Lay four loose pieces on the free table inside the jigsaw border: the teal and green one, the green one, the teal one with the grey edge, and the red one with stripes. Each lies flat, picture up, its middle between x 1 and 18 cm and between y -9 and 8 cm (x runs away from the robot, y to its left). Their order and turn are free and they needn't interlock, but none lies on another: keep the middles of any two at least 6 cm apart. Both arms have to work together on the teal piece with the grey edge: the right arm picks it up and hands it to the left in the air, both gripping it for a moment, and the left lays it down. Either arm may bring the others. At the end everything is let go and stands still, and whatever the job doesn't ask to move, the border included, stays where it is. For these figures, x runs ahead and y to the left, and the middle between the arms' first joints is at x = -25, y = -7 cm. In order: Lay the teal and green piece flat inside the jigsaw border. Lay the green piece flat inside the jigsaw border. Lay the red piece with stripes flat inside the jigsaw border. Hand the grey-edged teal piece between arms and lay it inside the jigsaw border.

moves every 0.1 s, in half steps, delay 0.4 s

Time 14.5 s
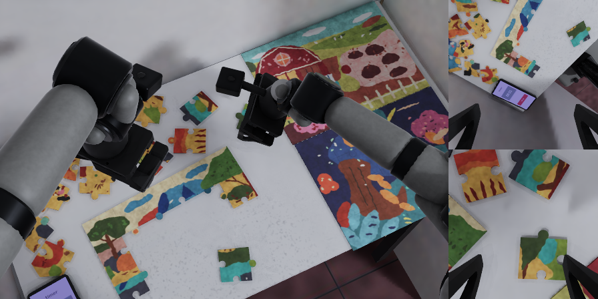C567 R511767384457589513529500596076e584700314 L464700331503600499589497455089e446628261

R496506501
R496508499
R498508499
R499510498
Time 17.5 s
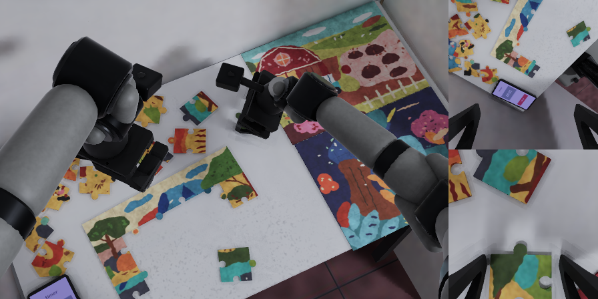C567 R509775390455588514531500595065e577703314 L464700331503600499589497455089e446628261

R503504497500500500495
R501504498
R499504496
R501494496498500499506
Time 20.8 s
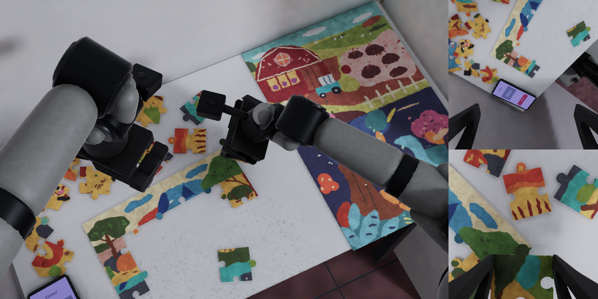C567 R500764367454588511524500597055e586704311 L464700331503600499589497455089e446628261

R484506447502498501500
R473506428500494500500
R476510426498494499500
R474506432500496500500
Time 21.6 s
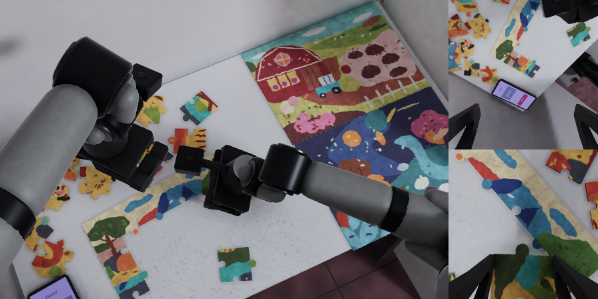C567 R492764343455589508517500598055e587712305 L464700331503600499589497455089e446628261

R469508435501494502500
R471510437502496501500
R471512435502496501500
R478504460e490508493
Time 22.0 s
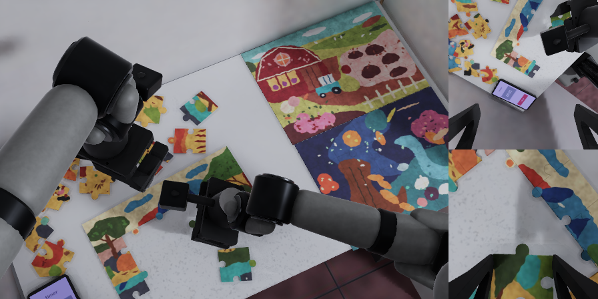C567 R486766327454589504512502599055e584717301 L464700331503600499589497455089e446628261

R486510471e492504498
R485514475504498501500
R481516465
R482512470499498502500
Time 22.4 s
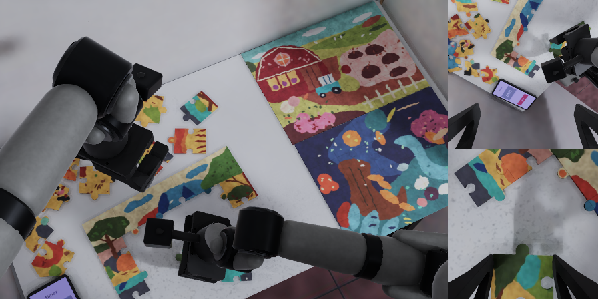C567 R482768314454589502509502600055e580721298 L464700331503600499589497455089e446628261

R485512479
R490510485
R491508489504500501500
R493510496
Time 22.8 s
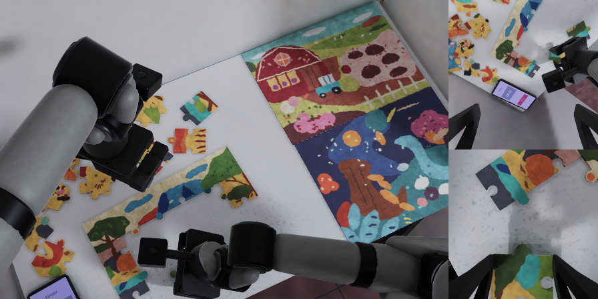C567 R479770309454589502507502600055e579722297 L464700331503600499589497455089e446628261

R496512501
R494512505
R495514503e500494506
R498514501e500494506
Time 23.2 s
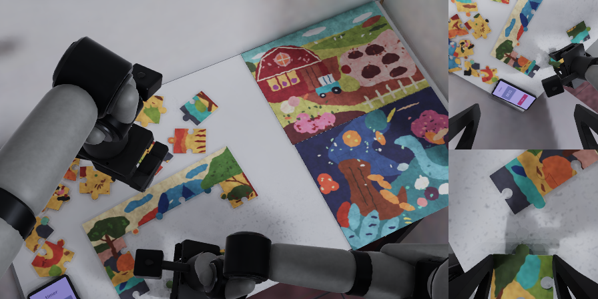C567 R478772306454589502506501600055e578723295 L464700331503600499589497455089e446628261

R498508501
R498504506502500501515
R499504504502500501515
R499502504502500501510
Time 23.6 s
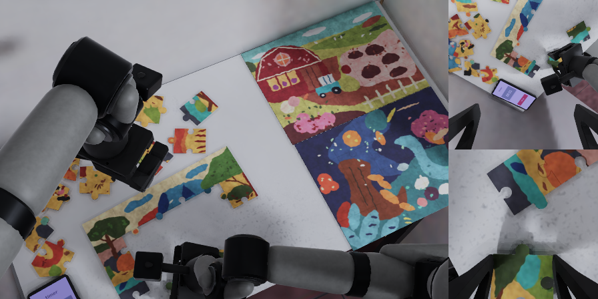C567 R478774306454589502506501600055e578723296 L464700331503600499589497455089e446628261

R499504502
R499504502
hold
hold
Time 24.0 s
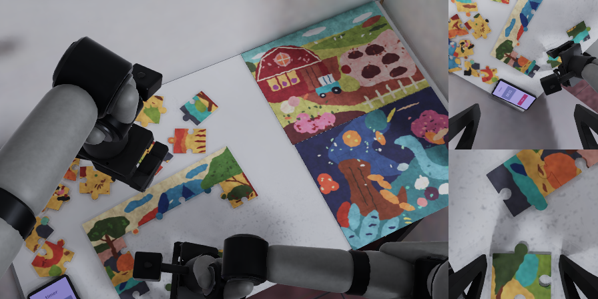C567 R478774306453588502506501600069e578722296 L464700331503600499589497455089e446628261

hold
hold
hold
hold
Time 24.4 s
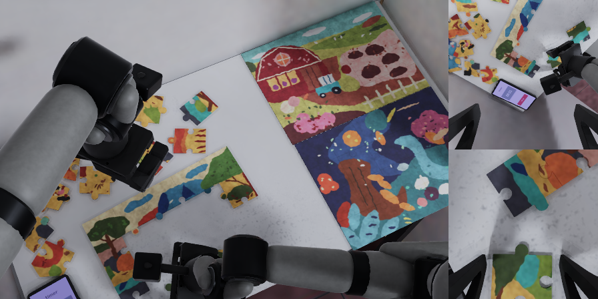C567 R478774306453588502506500600069e578722296 L464700331503600499589497455089e446628261

R500486500
R500472500
R498462527
R500462556
R501464567
R501476561
R504486564496498499500
R504486566e501452540
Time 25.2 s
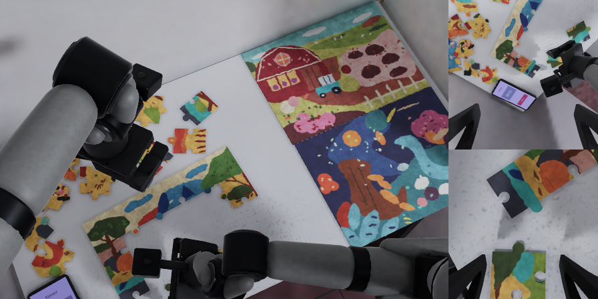C567 R477768311453588504506499600069e578720299 L464700331503600499589497455089e446628261

R502486570
R501490569500498500500
R502490570
R502490571
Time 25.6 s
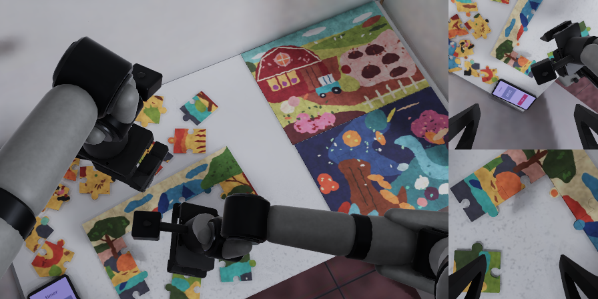C567 R478765324453588503506500600069e577713306 L464700331503600499589497455089e446628261

R499492575
R498492570500498500500
R493488567
R492490569
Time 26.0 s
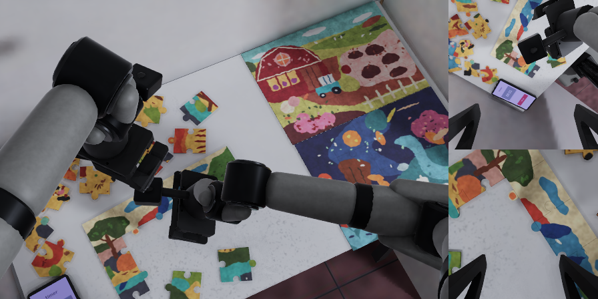C567 R478764337454589502505501600069e576705312 L464700331503600499589497455089e446628261

R495492567
R493494565
R490494568
R492494564499496502500
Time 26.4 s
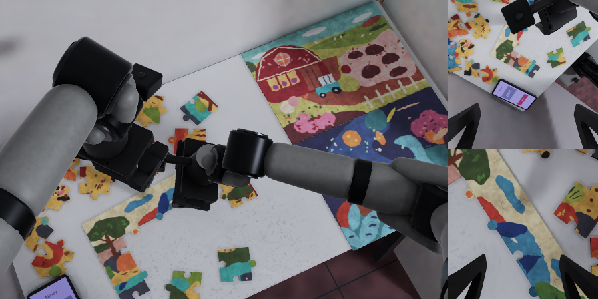C567 R479765352454589501504501600069e573699316 L464700331503600499589497455089e446628261

R492498556
R490500547
R489502536
R488500528
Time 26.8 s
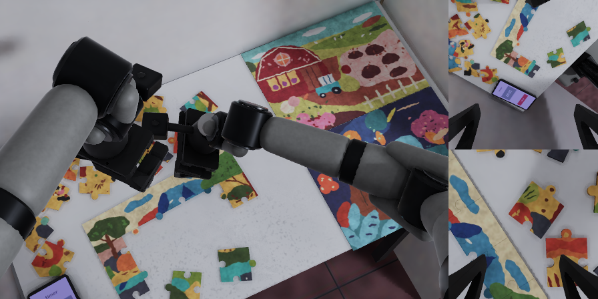C567 R479765366454589501504501600069e568695318 L464700331503600499589497455089e446628261

R487498521
R491498516
R492502506
R492506500
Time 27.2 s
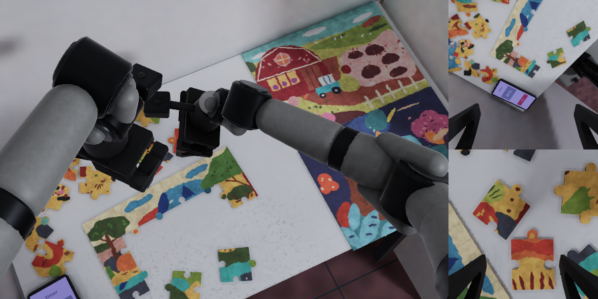C567 R479767375454589501503501600069e563693319 L464700331503600499589497455089e446628261

R492508498
R493508496
R495512494
R495512494
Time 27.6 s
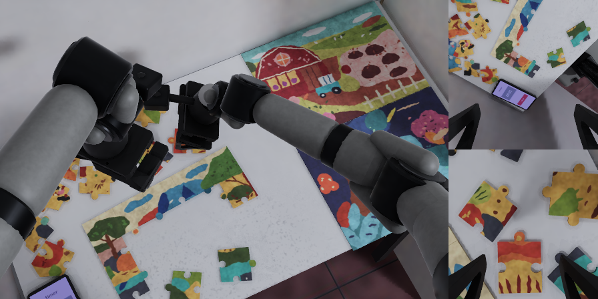C567 R479768378454589501503500600069e560692319 L464700331503600499589497455089e446628261

R495510496
R493504496
R493500496
R495500496
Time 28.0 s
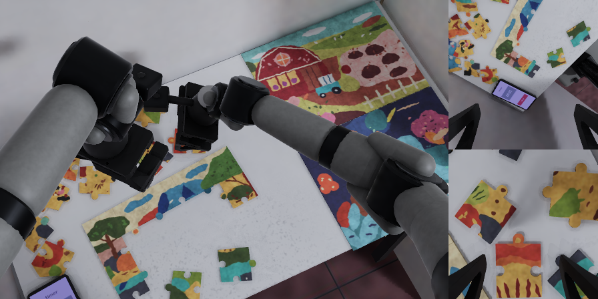C567 R479770378454589501503500600069e559693319 L464700331503600499589497455089e446628261

R495500496
R495498496
R494498498
hold
R497500497
hold
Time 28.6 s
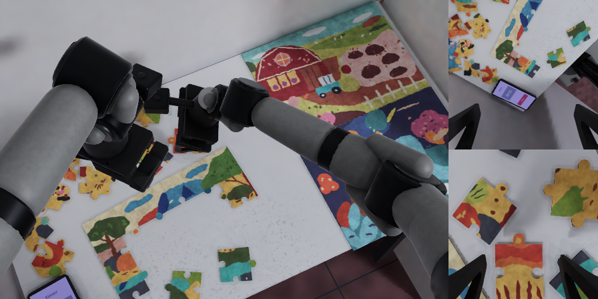C567 R479770377454589501503500600069e559693319 L464700331503600499589497455089e446628261

hold
hold
hold
R499510496500498500500
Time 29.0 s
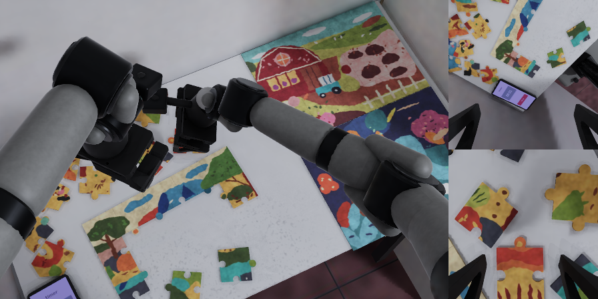C567 R478770377453588501503501600069e558694318 L464700331503600499589497455089e446628261

R497520491500496500500
R500524494
R497520495
R497512497
R496506499
R498504501
R499504502
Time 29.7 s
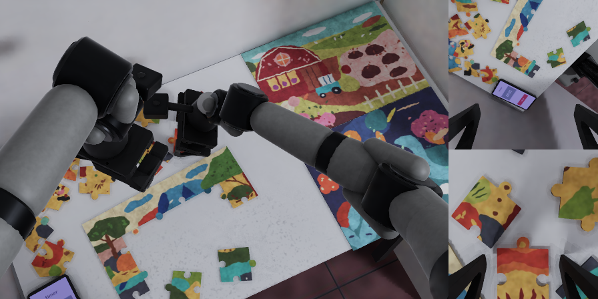C567 R478774376453589500501501600069e558695318 L464700331503600499589497455089e446628261

R498504501
R498506499
R501508498
R499508498
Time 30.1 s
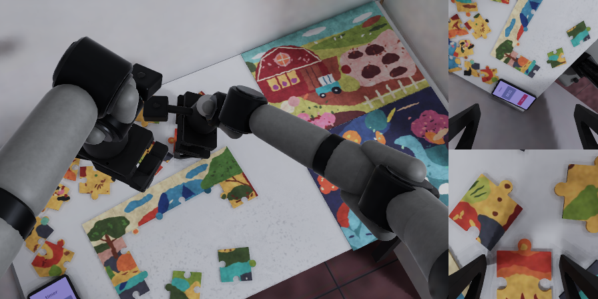C567 R478775376453588500501501600069e557695318 L464700331503600499589497455089e446628261

R501508498501500498495
R501508496501500498495
R501506496500502500492
R501506496500502500492
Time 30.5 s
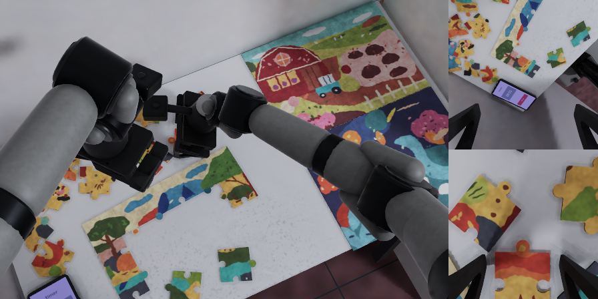C567 R477775377453588500501500600069e556695318 L464700331503600499589497455089e446628261

R503508497498500499492
R502506499500500500492
R504504499501502498492
R503504497501502498493
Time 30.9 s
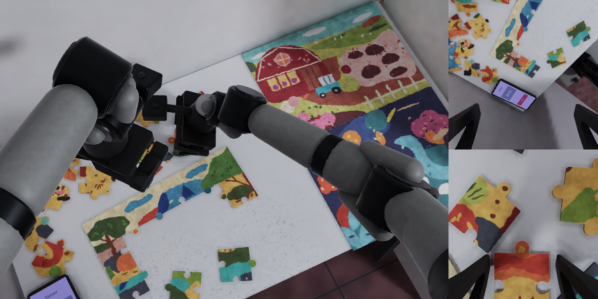C567 R477775376453588500500500600058e556695318 L464700331503600499589497455089e446628261

R503504497500500500495
R505506497500500500495
R505506497
R505496497499502498506
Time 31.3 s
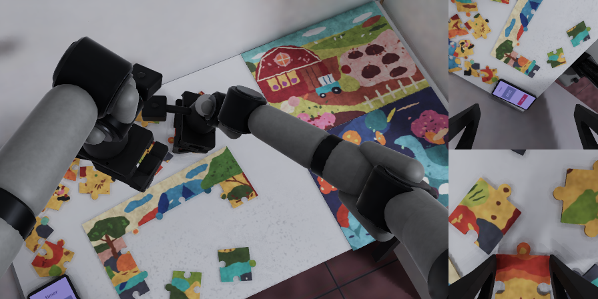C567 R477775376453588500501500600049e556696318 L464700331503600499589497455089e446628261

R501484498
R504464501
R502444507
R498450514
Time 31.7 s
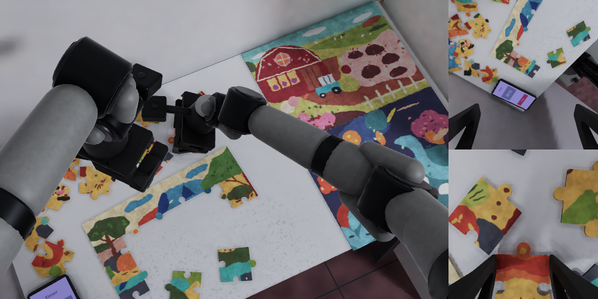C567 R477775376453588501501500600049e557695318 L464700331503600499589497455089e446628261

R499472512
R501490504
R501494502
R498492501
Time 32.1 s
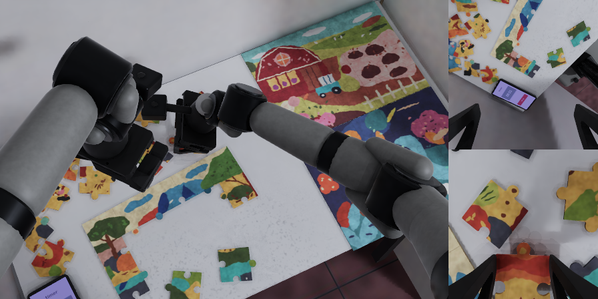C567 R477769376454589501501500600049e559694318 L464700331503600499589497455089e446628261

R498492501
R498492501
R499494502
R499496502
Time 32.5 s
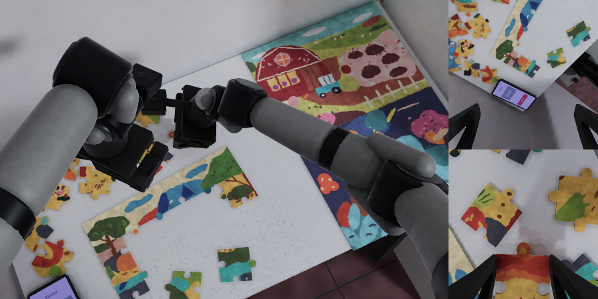C567 R478769376454589501502500600049e559693319 L464700331503600499589497455089e446628261

R501498502
hold
hold
R493492473
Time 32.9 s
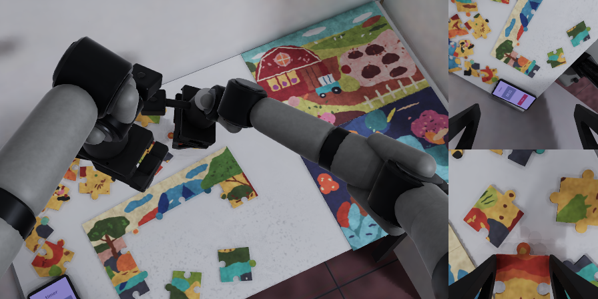C567 R477768376453589500501500600049e561693319 L464700331503600499589497455089e446628261

R487486444
R484486435
R490496435500504500500
R494504434
R491506431
R487506430
R489506432500504500500
